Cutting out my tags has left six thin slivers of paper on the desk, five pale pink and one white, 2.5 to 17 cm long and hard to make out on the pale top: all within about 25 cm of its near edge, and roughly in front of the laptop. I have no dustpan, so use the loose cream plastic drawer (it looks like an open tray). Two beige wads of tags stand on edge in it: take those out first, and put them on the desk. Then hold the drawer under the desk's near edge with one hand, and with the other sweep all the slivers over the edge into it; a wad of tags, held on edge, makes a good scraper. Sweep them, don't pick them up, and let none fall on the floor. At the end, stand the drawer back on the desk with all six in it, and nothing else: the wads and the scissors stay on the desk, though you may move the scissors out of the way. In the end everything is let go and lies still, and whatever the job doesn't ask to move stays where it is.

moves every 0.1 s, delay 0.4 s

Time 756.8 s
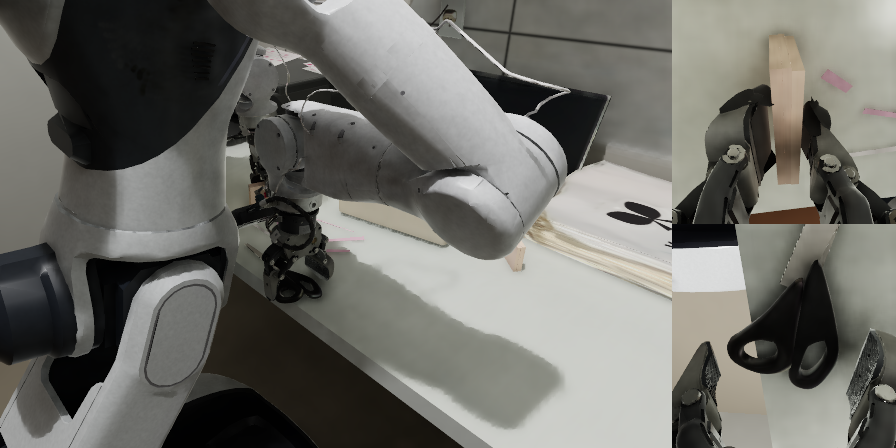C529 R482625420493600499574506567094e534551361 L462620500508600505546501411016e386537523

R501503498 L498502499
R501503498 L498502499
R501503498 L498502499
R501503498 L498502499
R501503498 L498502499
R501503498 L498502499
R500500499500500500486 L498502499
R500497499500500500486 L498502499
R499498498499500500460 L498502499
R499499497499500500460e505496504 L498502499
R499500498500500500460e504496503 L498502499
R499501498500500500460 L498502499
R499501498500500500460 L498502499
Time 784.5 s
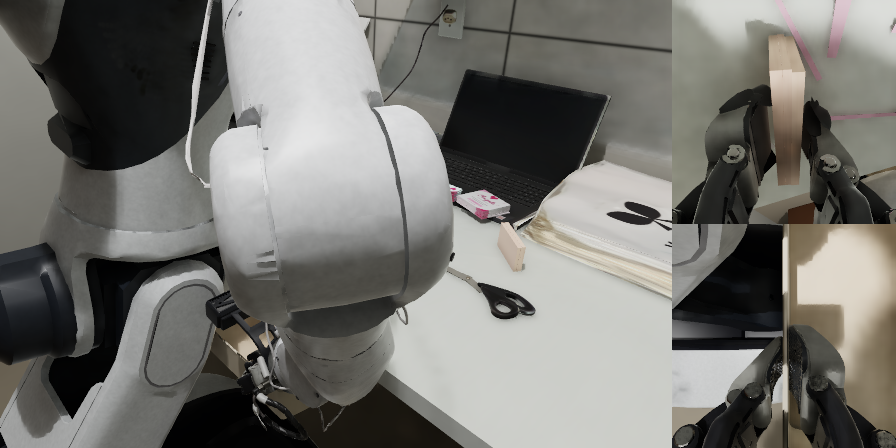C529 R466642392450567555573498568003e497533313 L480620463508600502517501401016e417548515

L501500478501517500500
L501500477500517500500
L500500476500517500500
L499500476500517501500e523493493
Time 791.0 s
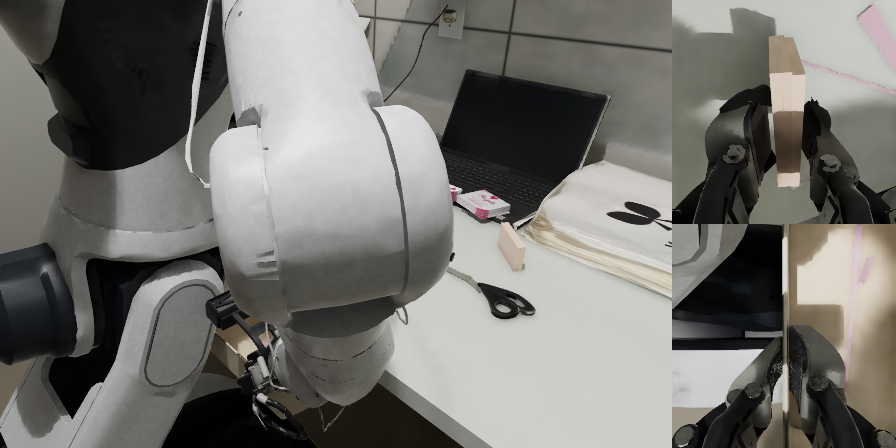C529 R466642392450567555573498568003e497533313 L499614481509600501499501400016e433524525

L501508492
L503504485
L504501479
L503501478e506511491
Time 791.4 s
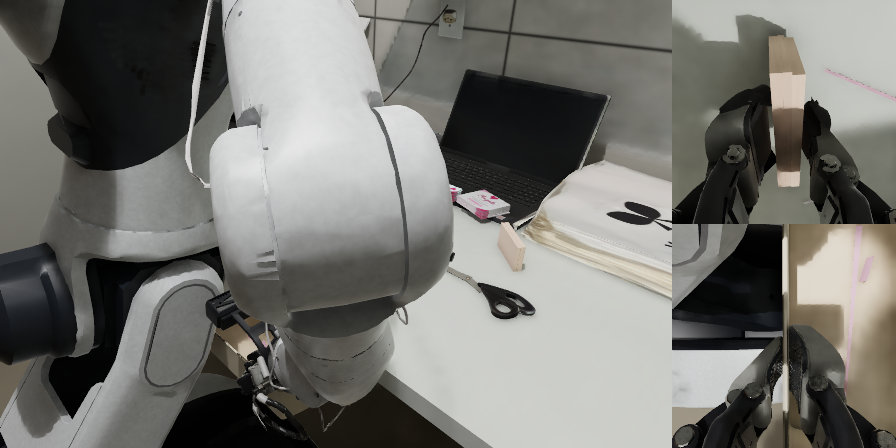C529 R466642392450567555573498568003e497533313 L499619488509600501506501400016e431525525

L501501474e506511490
L501500469499501500500
L500500468499504500500
L498501469500504500500
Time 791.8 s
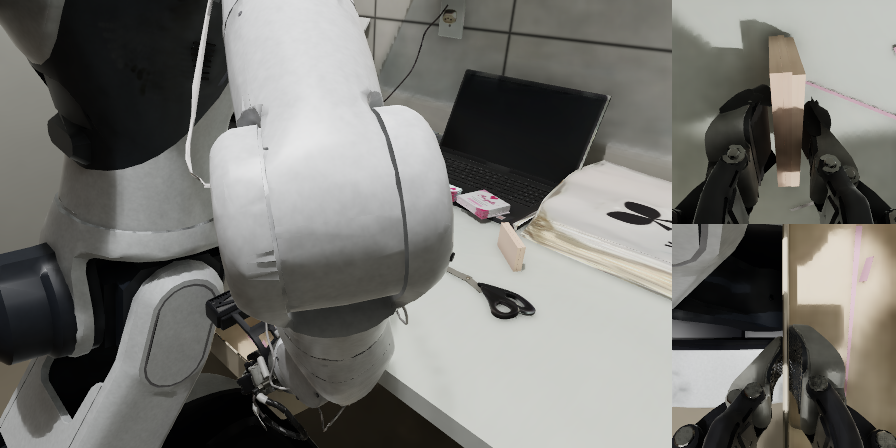C529 R466642392450567555573498568003e497533313 L501620483509600502506501400016e434528522

L497501469500505500500
L496501468500507500500
L496501468500508501500
L495501468499509501500e509509486
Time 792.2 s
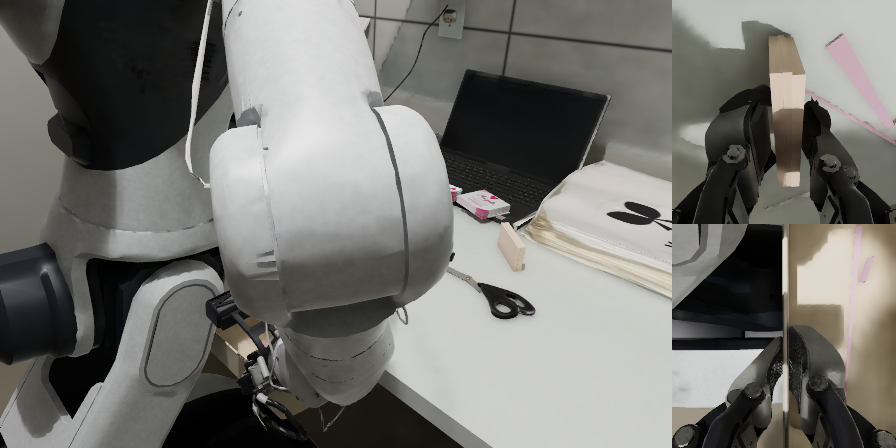C529 R466642392450567555573498568003e497533313 L501620471509600501503501400016e438531518

L495501469500511500500e508509487
L494501468499511500500
L493501466499513501500
L493501469500514501500
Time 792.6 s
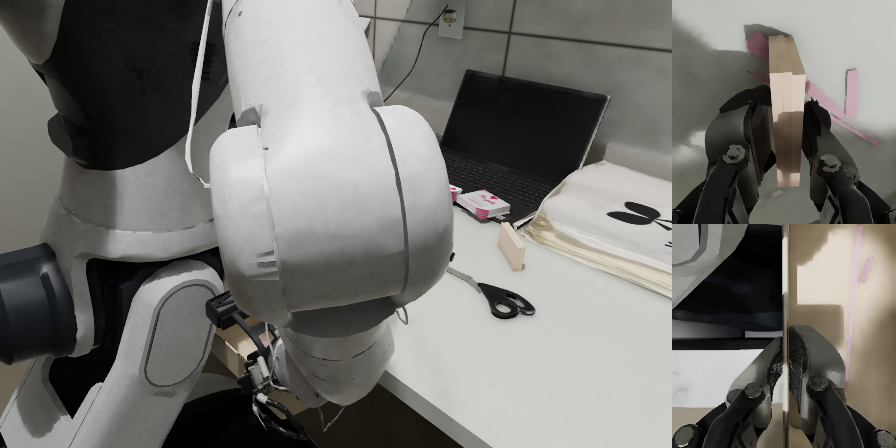C529 R466642392450567555573498568003e497533313 L500620460509600501494501400016e442532514

L492501470500515501500
L491501471500515500500
L490501472500515500500
L488501471500515501500
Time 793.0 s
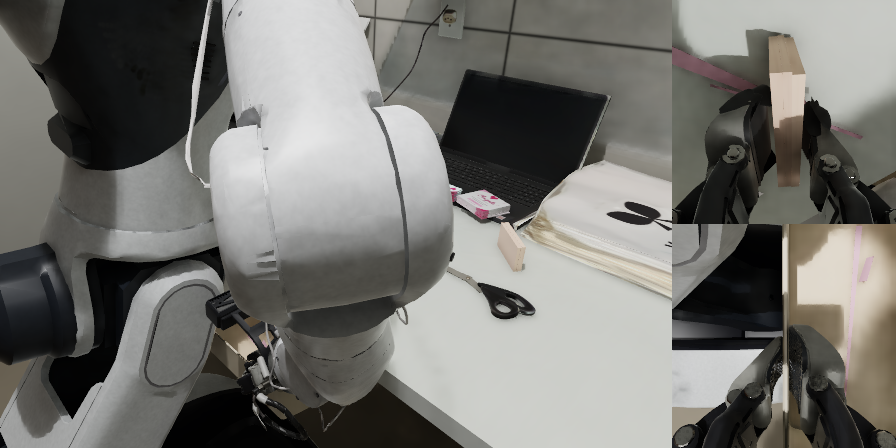C529 R466642392450567555573498568003e497533313 L498620448509600499477501403016e446534509

L486501472501515501500
L486501473501514500500
L485501476500512500500
L484501477499511501500
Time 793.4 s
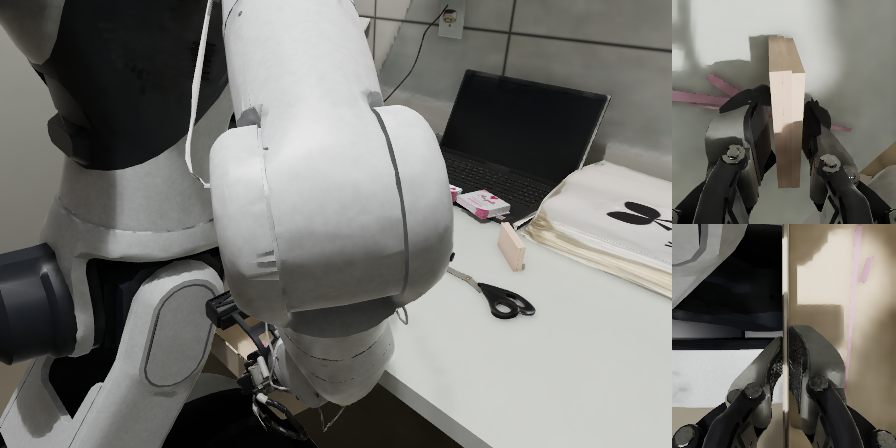C529 R466642392450567555573498568003e497533313 L495620436509600497457501410016e451534503

L484501479499510501500
L484501480499508501500
L484501481498507503500
L483501480496507504500
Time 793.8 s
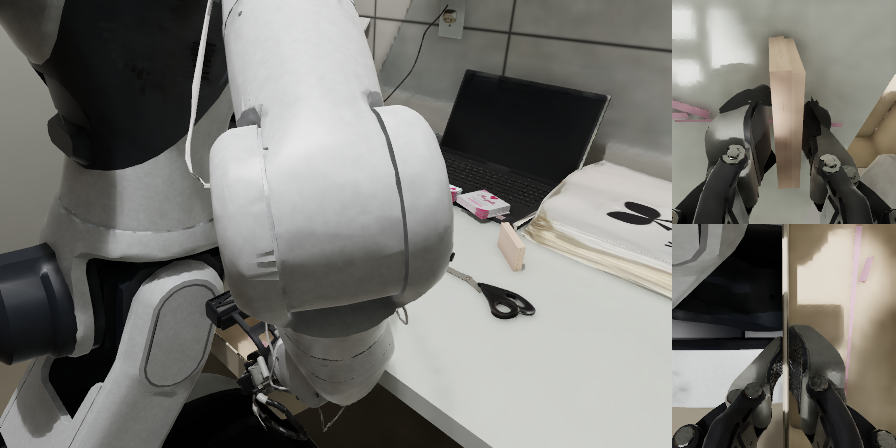C529 R466642392450567555573498568003e497533313 L490620427508600496442501419016e454534498

L484501481495506505500
L484501481494505506500
L491494490495502504500
L497487499497500503500
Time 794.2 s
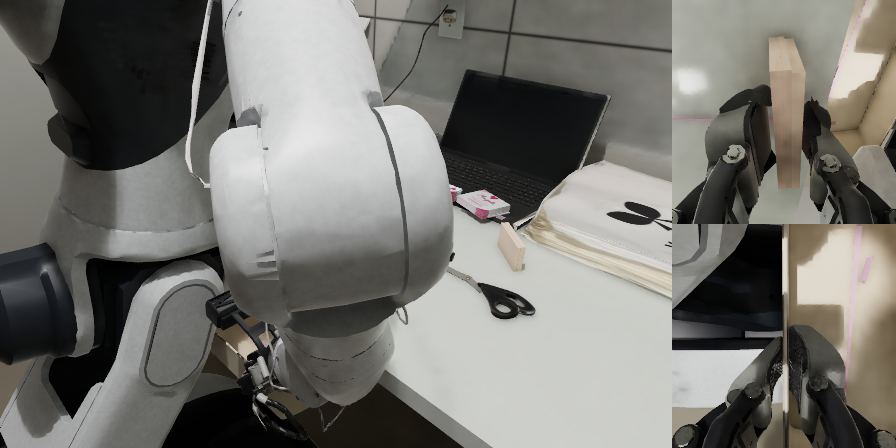C529 R466642392450567555573498568003e497533313 L484620418504600492432497427016e455535495

L504489517501496499500
L508494530504492496500
L506497532505492496500
L502497531504490496500
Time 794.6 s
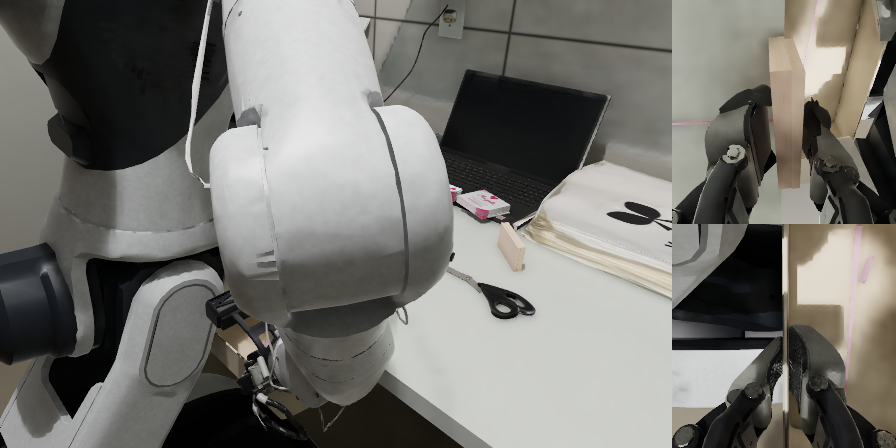C529 R466642392450567555573498568003e497533313 L479619414498599486429488430016e455536495

L499497534504487497500e490489522
L493497536503485498500e485491525
L489497535502485499500
L491499521500491500500
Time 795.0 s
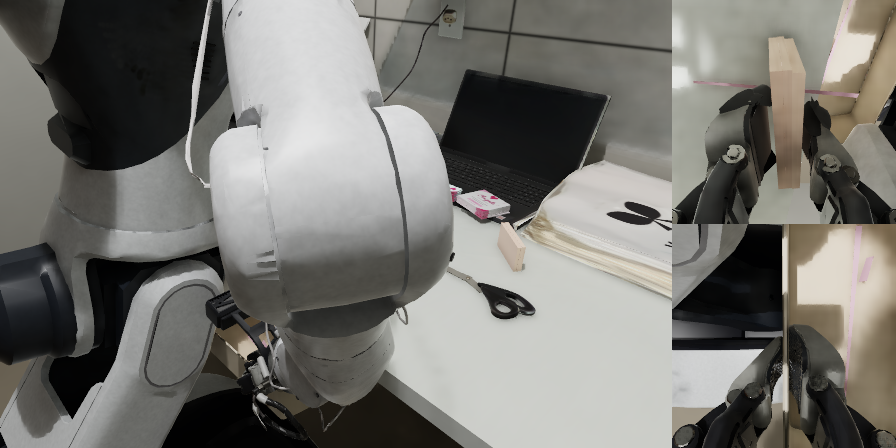C529 R466642392450567555573498568003e497533313 L482616425503599490437494423016e452533502

L490499517500490500500
L487497521500485500500
L483498526500482500500
L483498524500483500500
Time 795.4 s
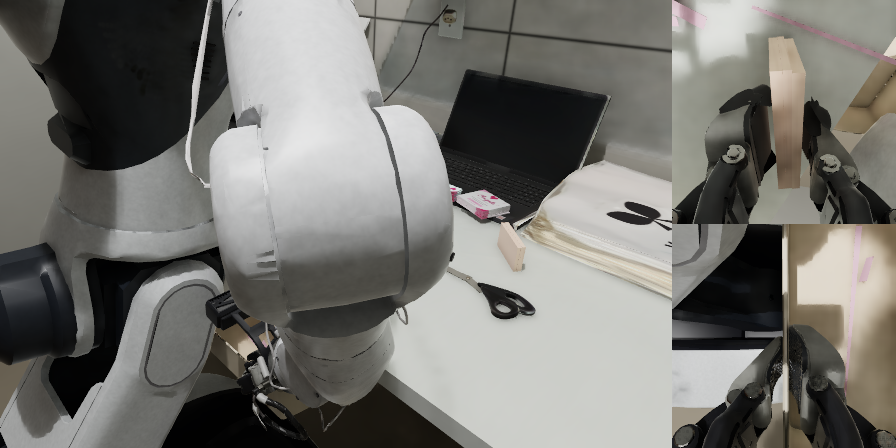C529 R466642392450567555573498568003e497533313 L479616438507600495453499412016e446530512

L483499524500483500500
L484499524500483500500e462509514
L483499524500483500500e459510512
L482499523499482501500
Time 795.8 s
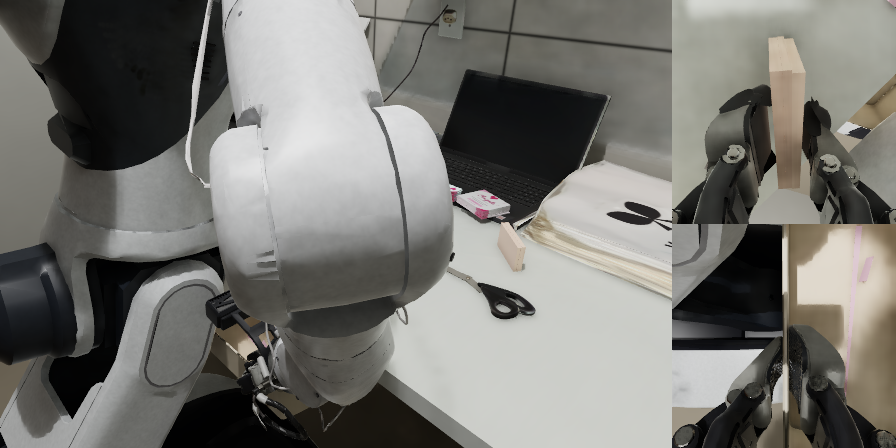C529 R466642392450567555573498568003e497533313 L473615449508600498476500403016e435531519

L483498524499483500500
L482499523499482500500
L481499522499482501500
L481499521498481501500
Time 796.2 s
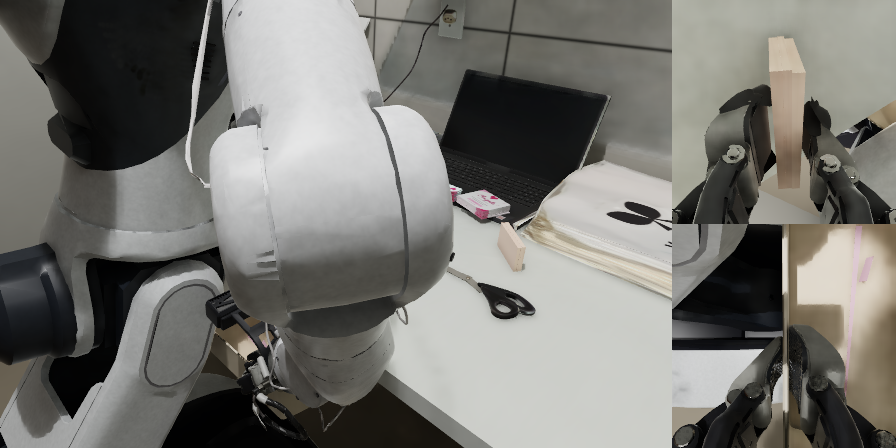C529 R466642392450567555573498568003e497533313 L468614459509600501498501400016e421534524

L489500512499489500500
L489500510499490500500
L490499514500489500500
L488500515500489501500
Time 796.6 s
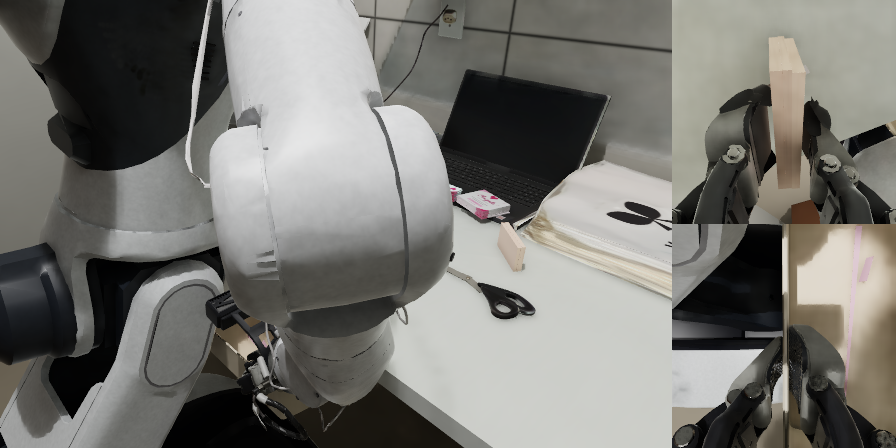C529 R466642392450567555573498568003e497533313 L462614470509600503522501402016e400541522

L493500507499493500500
L494500505499494500500
L495499507500494500500
L494499507500495500500
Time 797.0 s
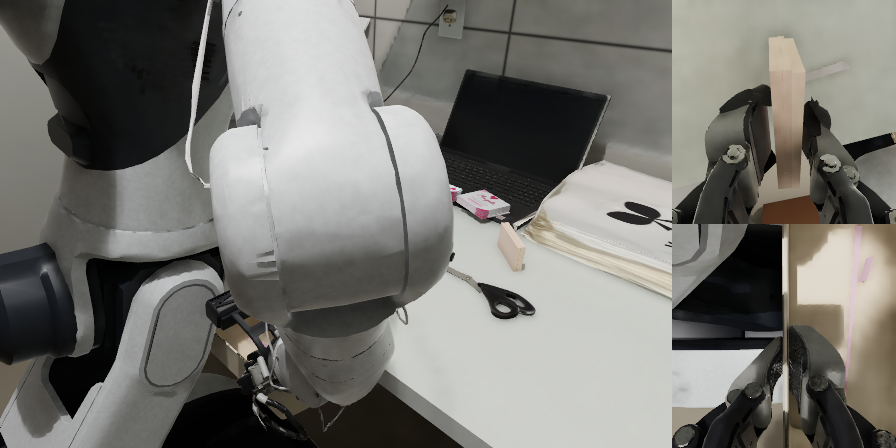C529 R466642392450567555573498568003e497533313 L458614476508600504537501407016e388544518

L495500506500496500500
L496500505500496501500
L497500505500496500500
L497500504499496500500
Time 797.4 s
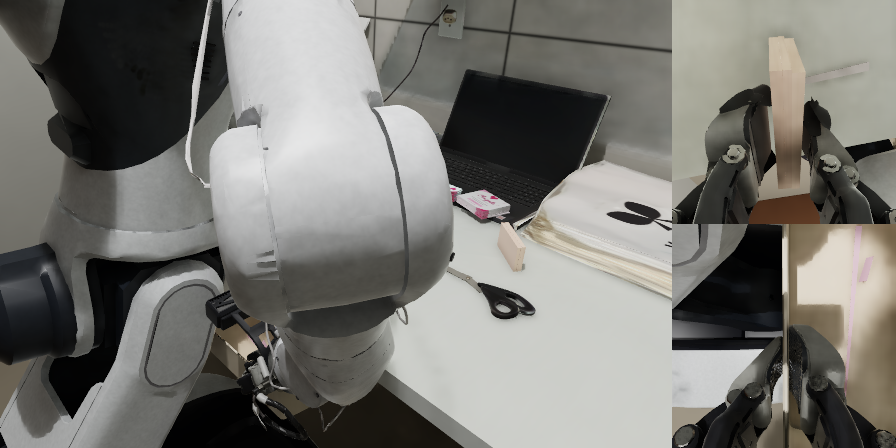C529 R466642392450567555573498568003e497533313 L456613479508600505544501410016e383545516

L496500504499496500500
L497500503500497500500
L498500501
hold
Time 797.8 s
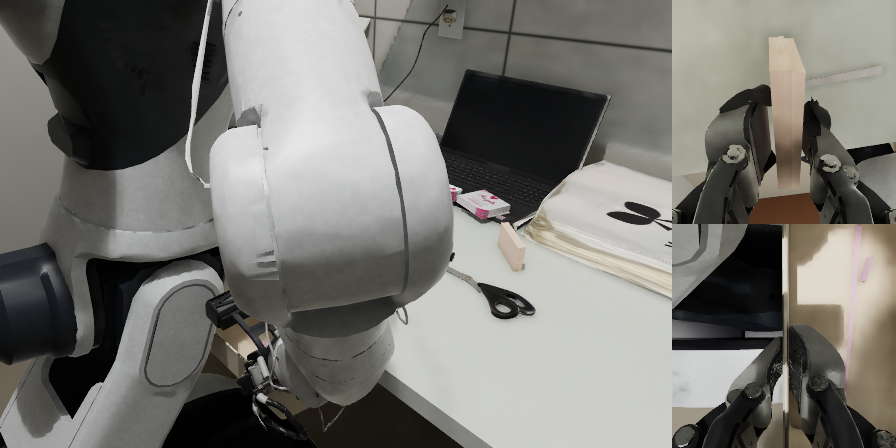C529 R466642392450567555573498568003e497533313 L454613481508600505549501413016e380545514

hold
hold
L506490502497499493500
L512480504494498486500
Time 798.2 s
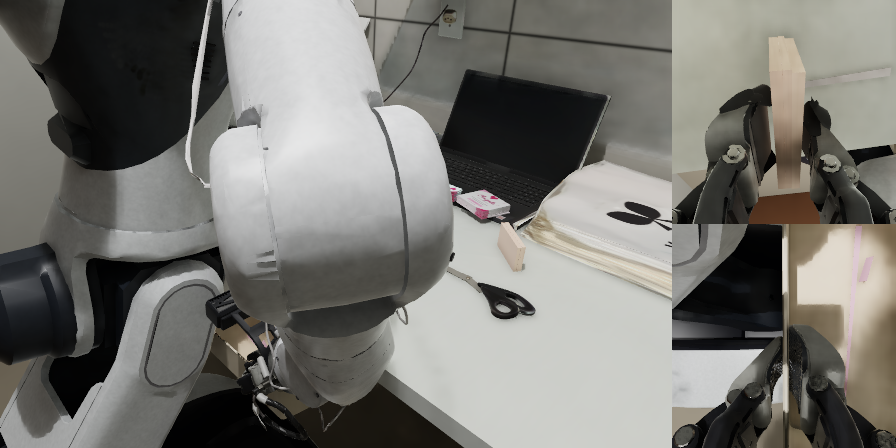C529 R466642392450567555573498568003e497533313 L453613483508600505551501414016e377545513

L512477508494498484500
L512477508494498484500
L512477508494498484500
L511477508494498484500e469489481
L511477508494498484500e471490479
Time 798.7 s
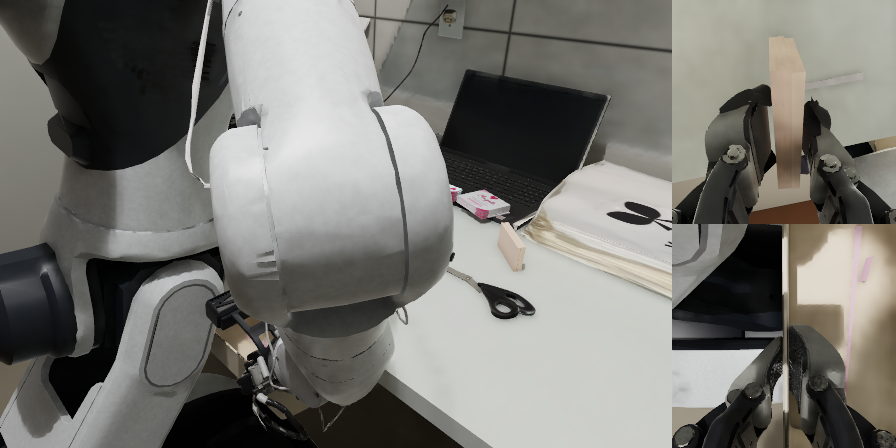C529 R466642392450567555573498568003e497533313 L457608483521598499552489415016e371543512

L511477507494497484500
L511478509494497484500
L511478508494498485500
L505488506497499492500
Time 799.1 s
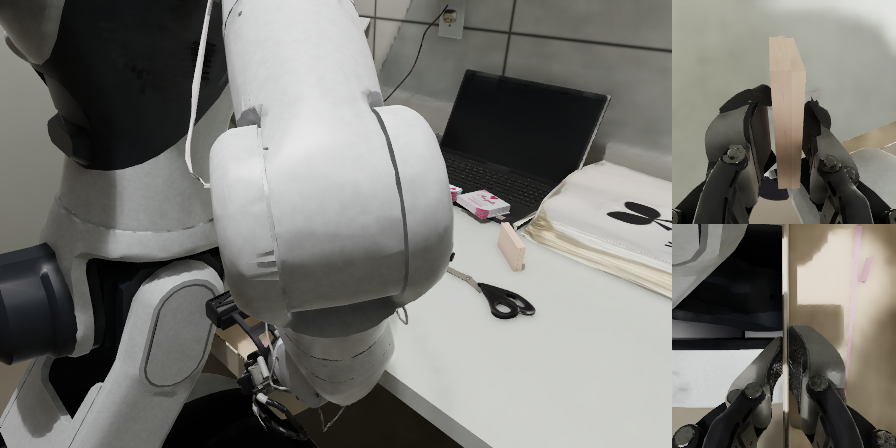C529 R466642392450567555573498568003e497533313 L463598485544589490548468418016e358537507

L500498503
hold
hold
hold
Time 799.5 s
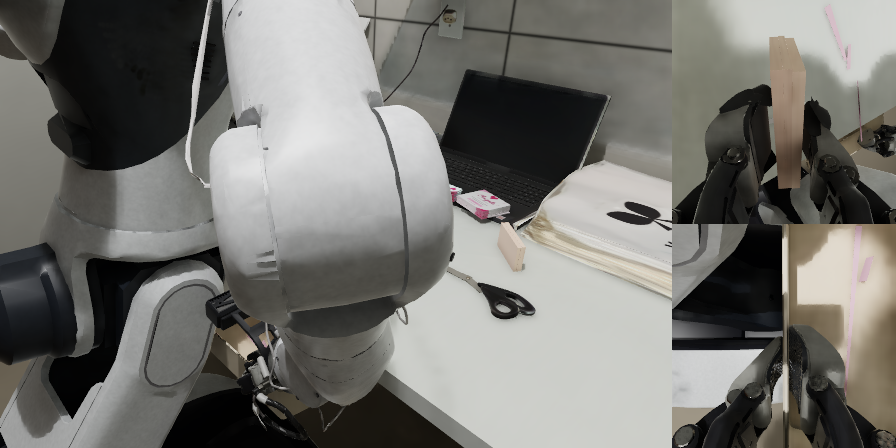C529 R466642392450567555573498568003e497533313 L469588488563576485541451423016e350533501

L492513500502499507500
L484525499505498514500
L482528497505497516500
L484526496505498516500
L485526496505498515500
L485527497505498515500
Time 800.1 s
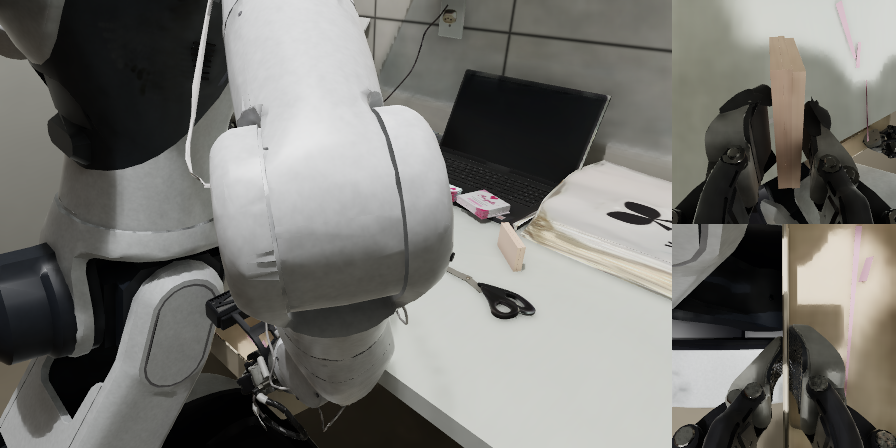C529 R466642392450567555573498568003e497533313 L466592488557581487546456423016e351533502

L491516497502499509500e511515496
L494513497502499508500e510516494
L490517498503498510500
L491517497503499509500
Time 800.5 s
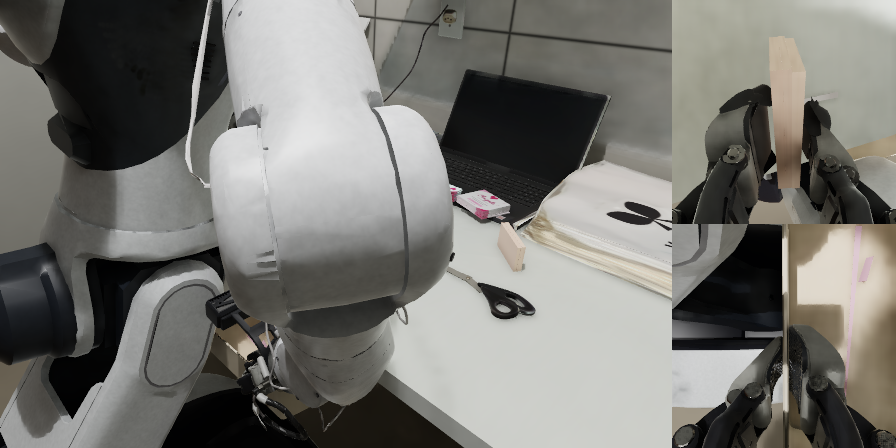C529 R466642392450567555573498568003e497533313 L458604488537593497557475422016e357538505

L496509499502499505500
L497507499501499504500
L496508500502499505500e506510494
L495509499502499505500e506510493
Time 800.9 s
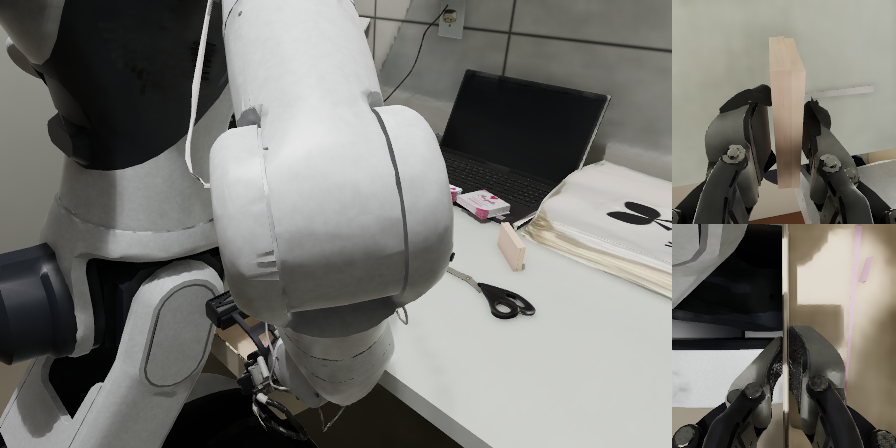C529 R466642392450567555573498568003e497533313 L453611487523597502562487422016e362543504

L497507497500499504500
L496506499501500504500
L498505500
L498505499501499502500
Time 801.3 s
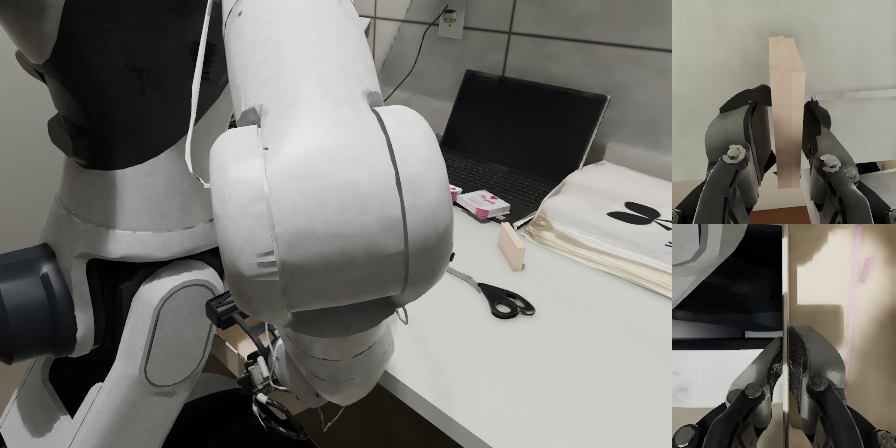C529 R466642392450567555573498568003e497533313 L451614488516599505563494423016e365545504

L497505499501499503500
L499504499e504507494
L500502500e501506494
hold
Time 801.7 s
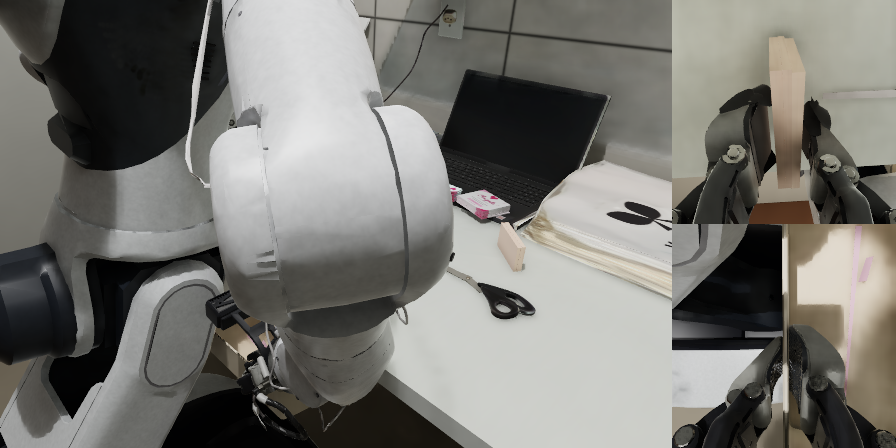C529 R466642392450567555573498568003e497533313 L449617487511599507564498423016e366547504

hold
hold
hold
L501505500500500501500
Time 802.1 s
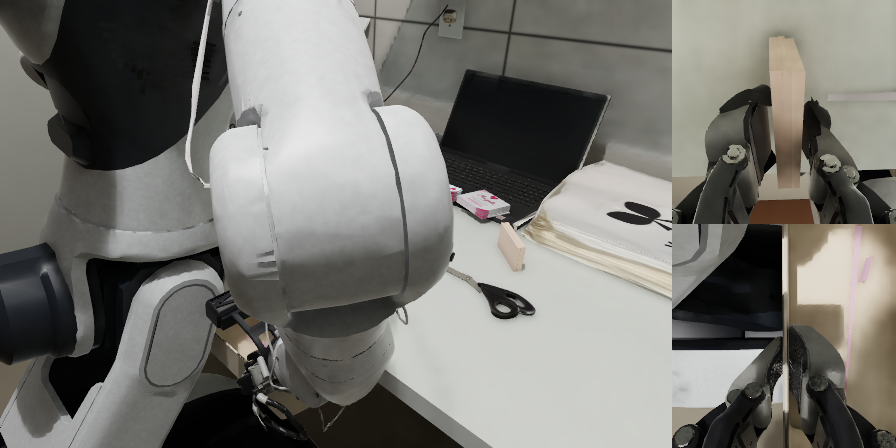C529 R466642392450567555573498568003e497533313 L449618487509599507564500423016e367548502

L501509500
L505506495
L509502489
L513501484500501500500e513514490
L500500500500500500500
L500500500500500500500
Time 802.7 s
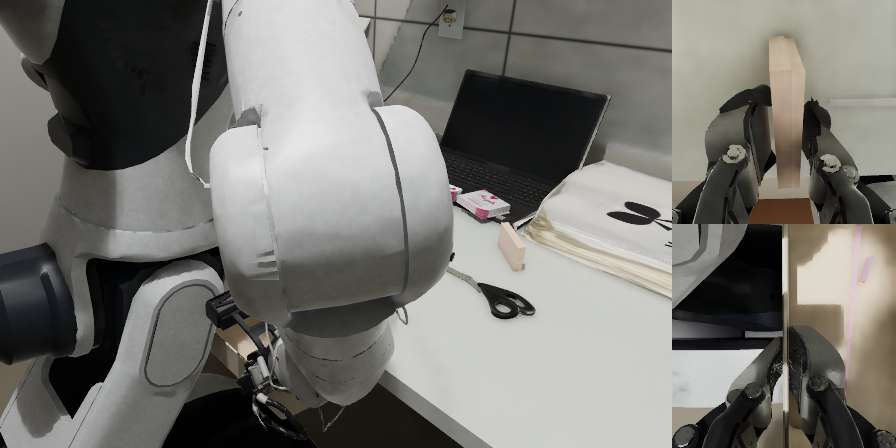C529 R466642392450567555573498568003e497533313 L449620487508599508564501423016e368550501

L494501513504499501500
hold
L499500503
L504500495
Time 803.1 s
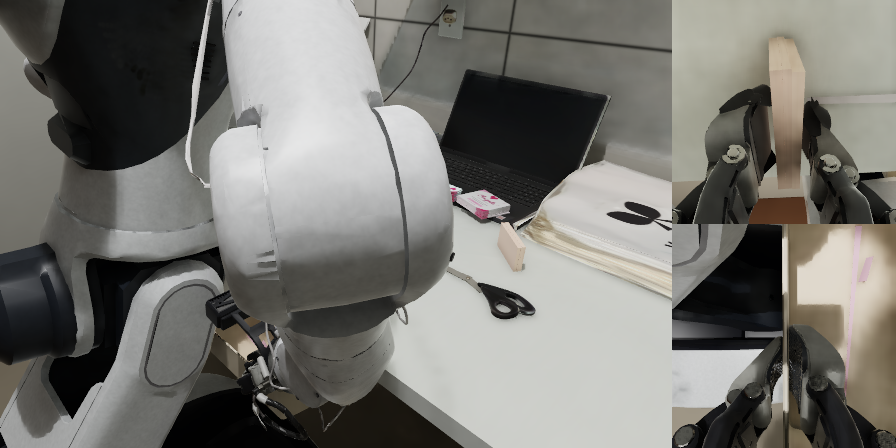C529 R466642392450567555573498568003e497533313 L450620485508599508564501423016e369552500

L507500489499501500500
L512501483498503500500
L514501483498505500500
L517501479499507500500e522506508
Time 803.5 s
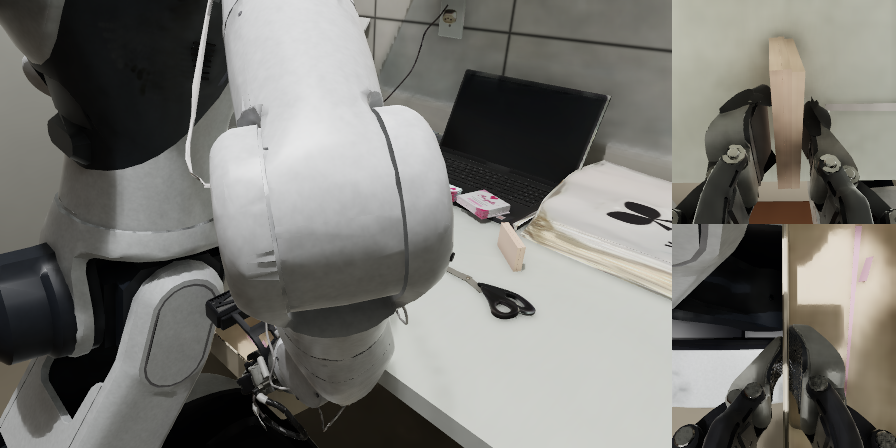C529 R466642392450567555573498568003e497533313 L450620487508599510564503423016e369551500

L518500478500509500500
L518500478500512500500
L500500500500500500500
L500500500500500500500
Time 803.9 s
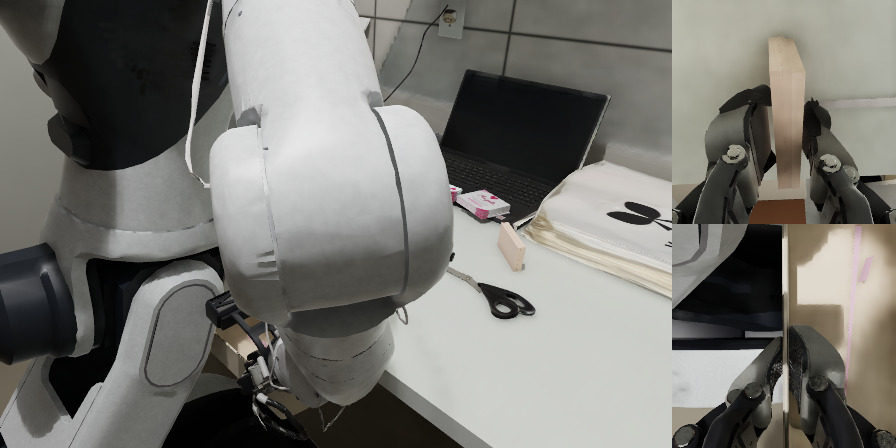C529 R466642392450567555573498568003e497533313 L455621481508599508561501420016e373554500

L501501496499503500500
hold
L499500504e500498503
L504500495501503500500
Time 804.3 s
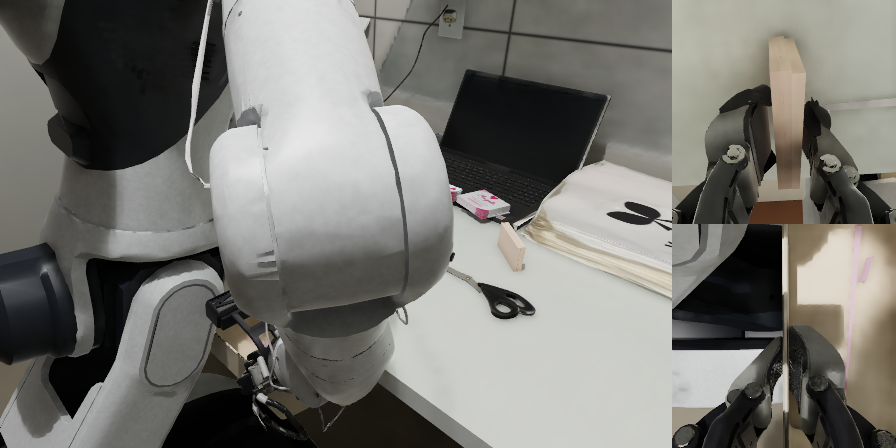C529 R466642392450567555573498568003e497533313 L456620479509599507558501419016e376554502

L510500491501505500500
L514500486500506500500
L515500485501506500500
L516500483501510500500
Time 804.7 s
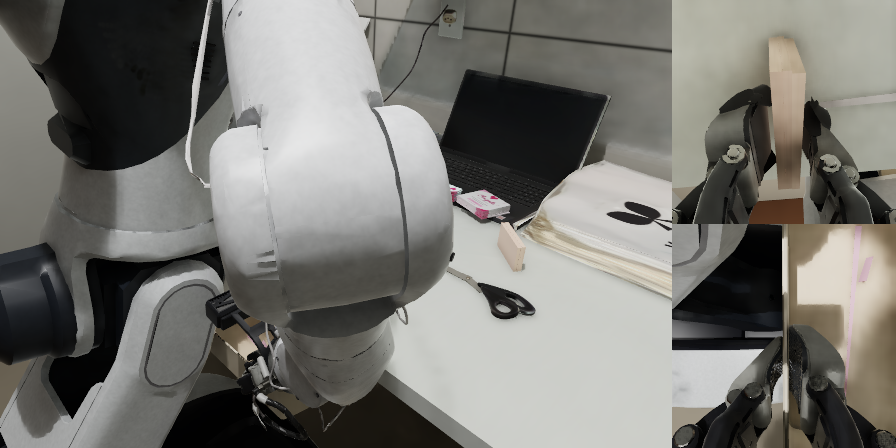C529 R466642392450567555573498568003e497533313 L456621478509599507556501417016e378554503

L517500480501513500500
L518500480501513500500
L519500478501513500500
L519500478501513500500
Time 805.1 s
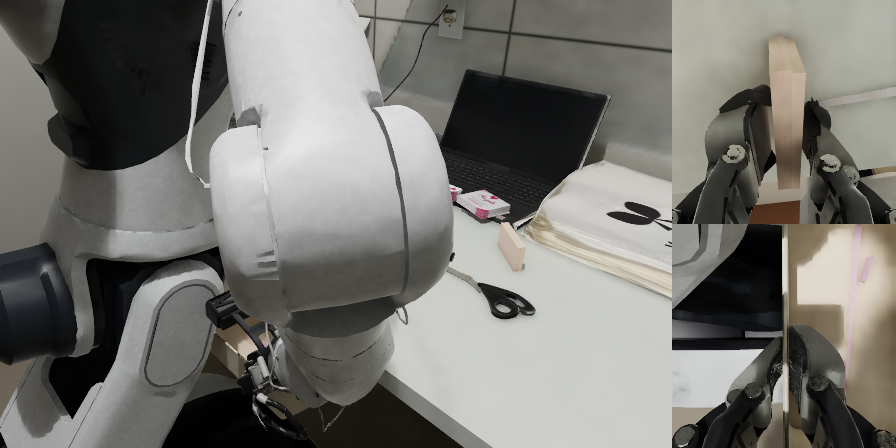C529 R466642392450567555573498568003e497533313 L462621471510599506547501411016e388555506

L518500478501512500500
L517501477500511500500
L516500476500511500500
L514500475500510500500
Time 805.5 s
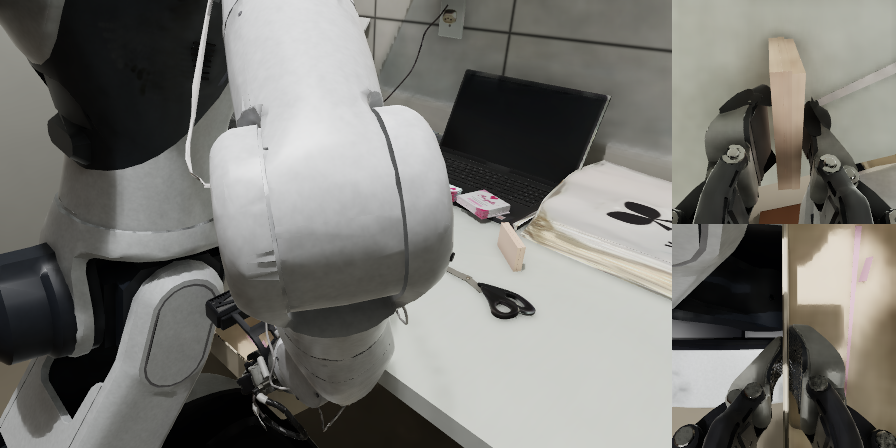C529 R466642392450567555573498568003e497533313 L468621463510599505532501405016e399555509

L500500500500500500500
L500500500500500500500
hold
hold
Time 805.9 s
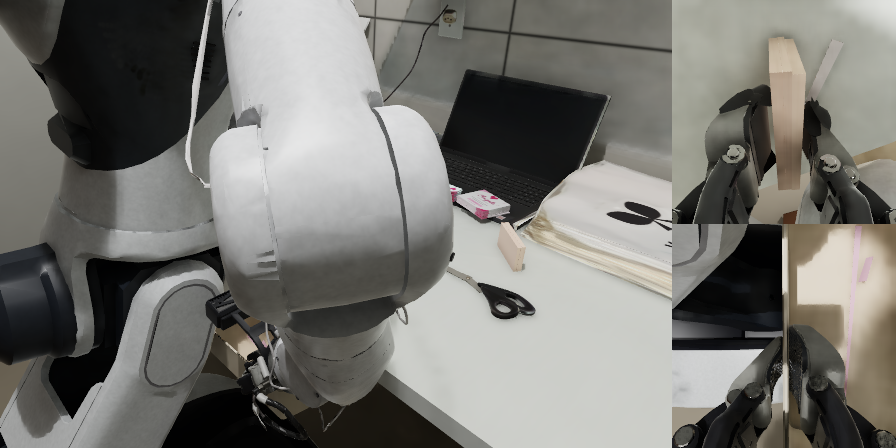C529 R466642392450567555573498568003e497533313 L474620455511599503519501402016e410555508

hold
L504500494500502500500
L506500488500504500500
L508500484500505500500
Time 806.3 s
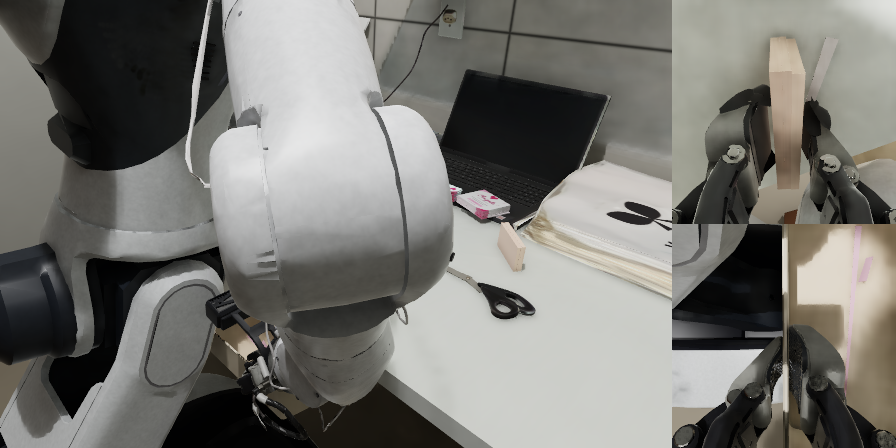C529 R466642392450567555573498568003e497533313 L473621455511599503519501402016e410555507

L509500484500505500500
L509500484500506500500
L509500484500506500500
L509500481500508500500
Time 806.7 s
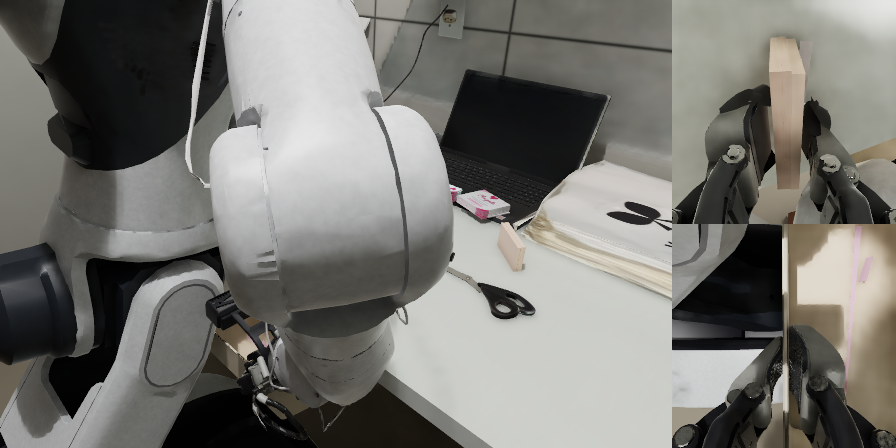C529 R466642392450567555573498568003e497533313 L475621451511599502516501401016e413555506

L509500478500509500500
L508500475500510500500
L508500474500511500500
L506500474499512500500
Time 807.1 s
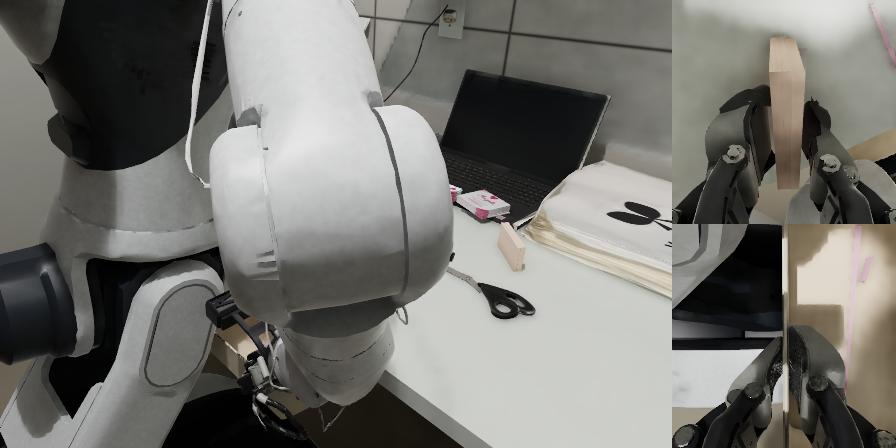C529 R466642392450567555573498568003e497533313 L479621444511599501507500400016e420556503

L505500475499513500500e521494493
L503501476499513500500e522491496
L504500481500514499500
L501500481499514500500
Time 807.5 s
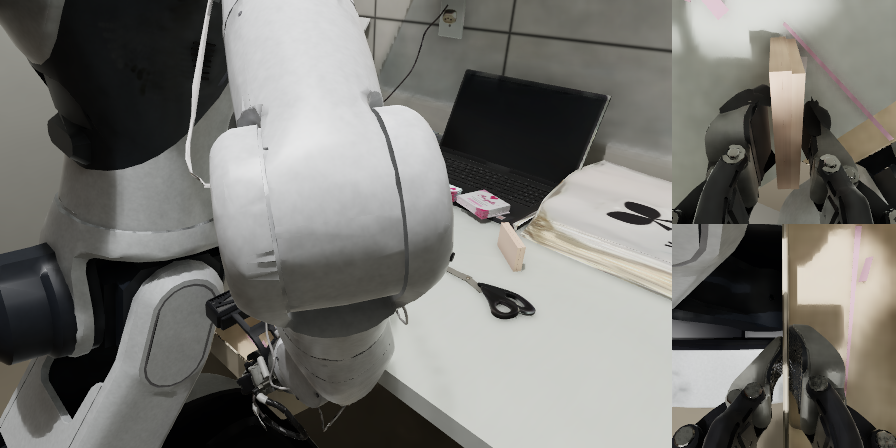C529 R466642392450567555573498568003e497533313 L482621434511599499491500400016e428556498

L500500481499515500500
L499500483499516500500e520488499
L498500485498517501500e522484502
L499500490499517501500
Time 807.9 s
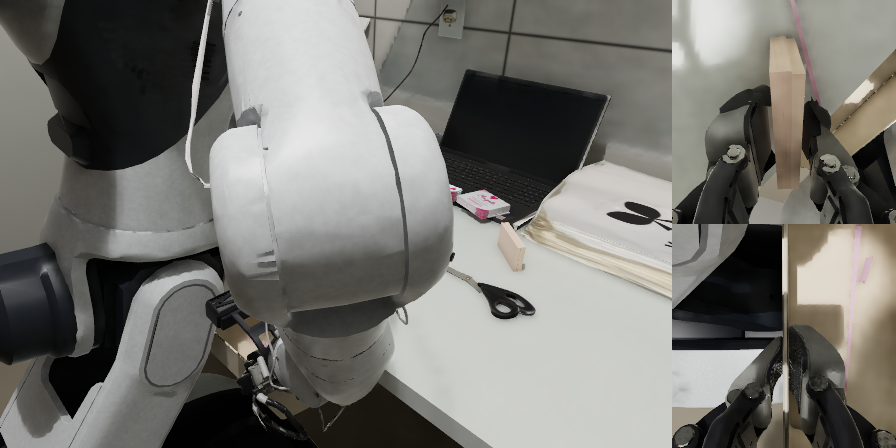C529 R466642392450567555573498568003e497533313 L483621425510599495472498404016e435554495

L496501491498516501500
L494500490497516502500
L494500491497516502500e516485503
L499493496498509501500e518481506
